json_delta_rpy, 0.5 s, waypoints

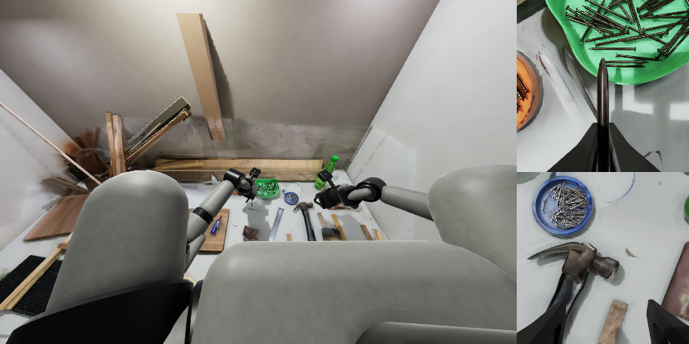R 432 -220 125, 46 21 -86, 43 -90 0, 56. L 503 94 67, 36 -25 -90, -53 -85 2, 8. Base. Camera 63 61 677, 70 0 -72, 0 -100 0

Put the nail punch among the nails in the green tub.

{"right": {"grip": 0.63}, "left": {"position": {"x": 35.5, "y": -37.9, "z": 5.6}, "rotation": {"roll": -0.3, "pitch": -0.7, "yaw": -4.4}, "grip": 0.00}}
